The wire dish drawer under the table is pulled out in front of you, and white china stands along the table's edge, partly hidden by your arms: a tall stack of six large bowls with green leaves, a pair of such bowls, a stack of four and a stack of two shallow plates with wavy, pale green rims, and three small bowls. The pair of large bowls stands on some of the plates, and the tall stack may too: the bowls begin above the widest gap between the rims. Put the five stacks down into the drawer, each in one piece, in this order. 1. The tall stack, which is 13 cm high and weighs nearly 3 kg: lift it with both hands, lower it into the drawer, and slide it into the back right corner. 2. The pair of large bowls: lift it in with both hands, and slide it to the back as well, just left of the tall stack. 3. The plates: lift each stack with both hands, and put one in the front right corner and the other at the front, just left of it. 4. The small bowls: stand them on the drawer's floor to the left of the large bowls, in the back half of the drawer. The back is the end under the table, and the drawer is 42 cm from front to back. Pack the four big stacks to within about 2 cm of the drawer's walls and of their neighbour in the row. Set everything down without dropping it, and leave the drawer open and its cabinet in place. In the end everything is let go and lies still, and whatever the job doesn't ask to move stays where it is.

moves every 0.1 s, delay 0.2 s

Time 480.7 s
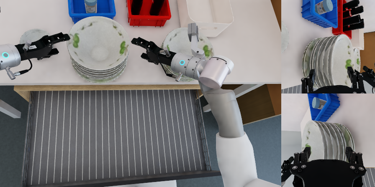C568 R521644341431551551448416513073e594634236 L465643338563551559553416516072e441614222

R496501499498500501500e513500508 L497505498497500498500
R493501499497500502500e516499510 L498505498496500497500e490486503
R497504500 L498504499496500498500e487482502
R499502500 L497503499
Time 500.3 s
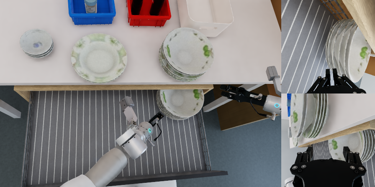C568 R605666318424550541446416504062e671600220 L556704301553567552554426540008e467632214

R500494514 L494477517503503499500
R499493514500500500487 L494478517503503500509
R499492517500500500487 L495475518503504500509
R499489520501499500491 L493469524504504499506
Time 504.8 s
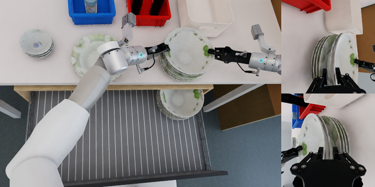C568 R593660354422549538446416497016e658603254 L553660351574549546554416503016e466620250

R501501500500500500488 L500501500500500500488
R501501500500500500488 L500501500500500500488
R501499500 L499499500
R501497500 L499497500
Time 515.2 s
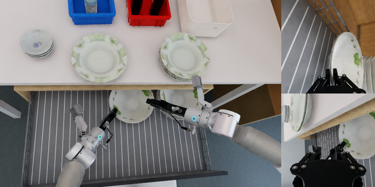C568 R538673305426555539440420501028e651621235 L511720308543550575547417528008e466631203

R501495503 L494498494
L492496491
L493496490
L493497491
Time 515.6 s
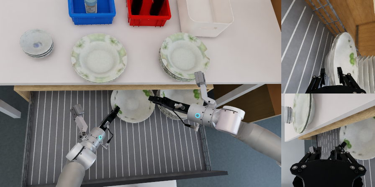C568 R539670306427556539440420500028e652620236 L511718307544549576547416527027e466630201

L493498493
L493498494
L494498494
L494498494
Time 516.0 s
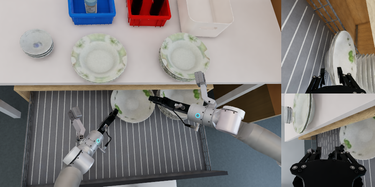C568 R539670306427556539440420500028e652620236 L509716304544549575547416527027e464629198

L494499495
L495500498
L496501499
L496501500
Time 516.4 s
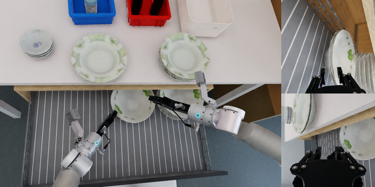C568 R539670306427556539440420500028e652620236 L508715302544549575547416527027e462627196

L496502500
L497502500
L497501500
L498501500
L498501500
hold
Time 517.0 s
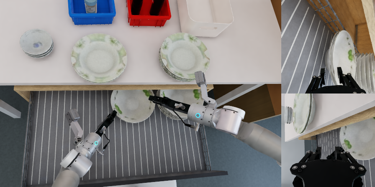C568 R539670306427556539440420500028e653619236 L508715302543549575547416528027e462627196

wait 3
R503498502 L502495500500501501500
R506496504 L504490500499502502500
R514492510 L509477501498505505500
R520489513 L512468501498508507500
R516492511 L510474502500506504500
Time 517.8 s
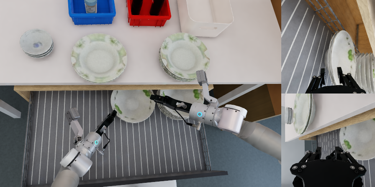C568 R541669307426556538440420500028e654618236 L508713302543552574550418529027e460626195

R516491511 L511475502499506505508
R520488512500499499500 L513471501497508507508
R526485518 L517461504498510508505
R516490512 L511474504499506505500
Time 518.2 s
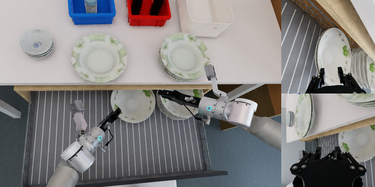C568 R547665311426556538440420500028e657615237 L511703302544559568560424527032e455623194

R517492512501500498500 L513475508499506504505
R522491513500499497500 L516474510497508506505
R529489520500499495500 L520464515498509507500
R520493514500500497500 L515475510499506504500
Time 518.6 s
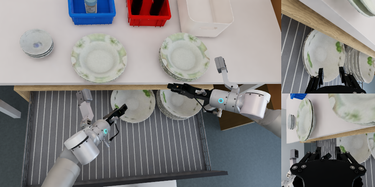C568 R555660316427557537438421499028e661610238 L516693304545566560569432524037e452621197

R520494515500499495509 L517478514499506503505
R523496515498497492509 L520480517497508505505
R528492522499498491506 L525471524498509505500
R519494516499499494500 L518479517500506503500
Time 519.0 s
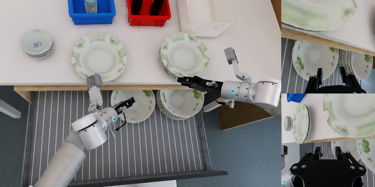C568 R563657321430562534433426498033e663606240 L521685309544572553576439520041e452623205

R518497514499498494509 L518483519500505503505
R520498514498497492509 L520487522497506504505
R523497518498497490506 L525481529498507504500
R514497513499498493500 L517486521499505503500
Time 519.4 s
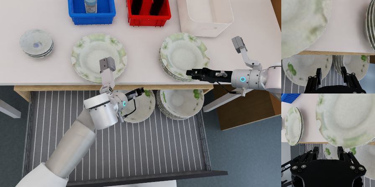C568 R572656327435570530426433497042e663603245 L528678316544577547581444515046e456626217

R515499515499498494507e493501511 L518487521498505502505
R520501517497497493507e492500514 L519488524497505503505
R525499523498498493505 L524483530498506503500e527498541
R517499518499499495500 L517488520499505502500
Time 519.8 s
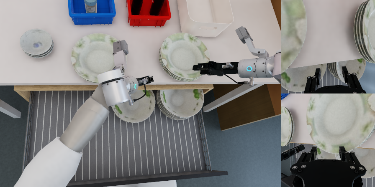C568 R579655332442578525419441495049e662601250 L534673325543581540585449512050e463627230

R516502517499500496500 L516486520499504500500
R518504519499499497500 L516486523497504501500
R521504522499500497500 L519482527498505500500
R514502516e498489512 L515486520499504500500
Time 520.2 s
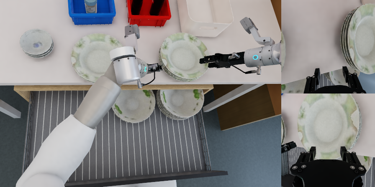C568 R587655339447582523415447494051e659600255 L540668334544583535587451508052e470626243

R510502512e500488510 L510489515499502500500
R512504511 L510490513498502499500e502486520
R511504510 L509490512e500485520
R506503508 L505493511500502500500
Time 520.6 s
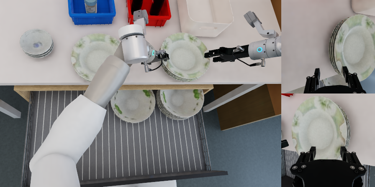C568 R592656346449583522414448495051e658597259 L546663341546584531587450506052e475622253

R504502507e500490507 L505495508
R504502506e502488507 L506495506499502499500
R506502504 L505496503
R505502504 L504497503e496492508
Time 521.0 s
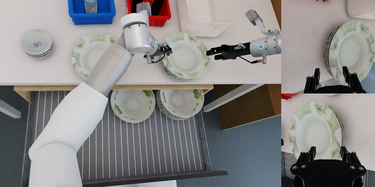C568 R594657348448583522415448495051e658596261 L547660346547584529586450505052e476617258

R504502504 L505496504e496491509
R504503504e500491505 L502496506500501500500
R503502504e501489506 L503496505
R505502503 L503498502
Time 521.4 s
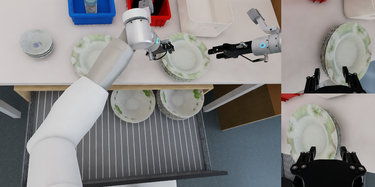C568 R596657350449583522415448495051e658594262 L548659347548583528586449505052e475615261

R503501502 L504499500
R501501500 L503500499
L503499499
L503499499
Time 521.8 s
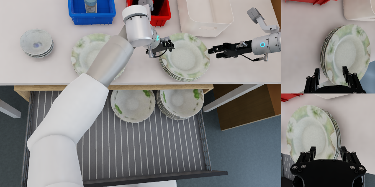C568 R597657351449583522414449495051e658591263 L548658348548583528586449505052e476614262

L503499499
L502500499
hold
hold
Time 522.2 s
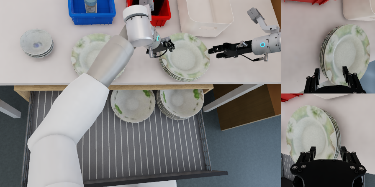C568 R597657351449583522414449495051e658591263 L549658348548583528586449505052e476614262

hold
R499506501 L502505500
R498511501 L503510501
R494521501 L505521501
R491527502499500501500 L507528502
R490525501e491502509 L508526502
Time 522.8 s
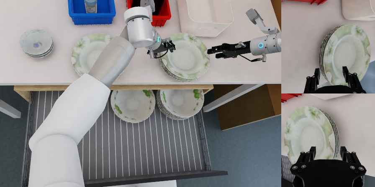C568 R597660352449583523414449495051e657592264 L550660349549583528586448504052e477614262

R492519501e493498508 L507520502
R494514503 L506515503
R492512503 L506513504
R492509502 L505510504e503494506
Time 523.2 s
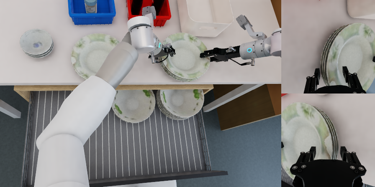C568 R594669352449583522414448495051e654593266 L553669350549583527586449504052e480615263

R494508501 L504508503e501494506
R497505500499500500473 L500504502500500501473
R498503499499500500473 L498502501500500500473
R499501499499500500482 L499500501500500500481
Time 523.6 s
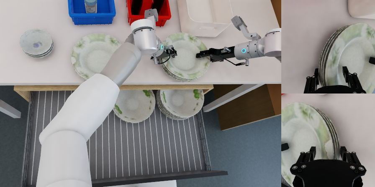C568 R591672353449583522414449495047e652594268 L556673351549583527586449504048e481613265

R498501499500500500483 L499500500500500500482
R498501499500500500483 L500500500500500500482
R498501499500500500483e500496502
R498499499e501494502 L500498500
